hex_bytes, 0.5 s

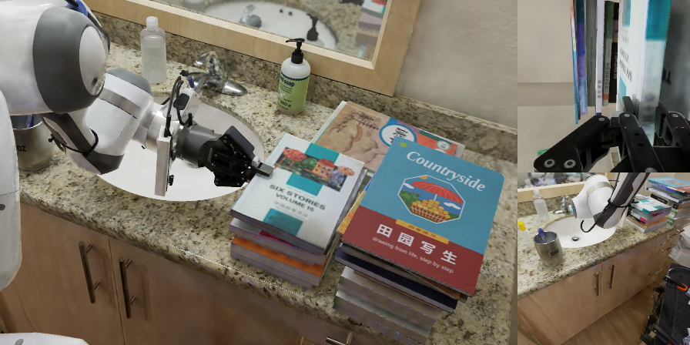R 65 696 733, 91 11 -40, -11 99 3, 22. Camera 813, 6 68 73, 100 -8 0

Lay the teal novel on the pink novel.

80780D80F800800800FFD
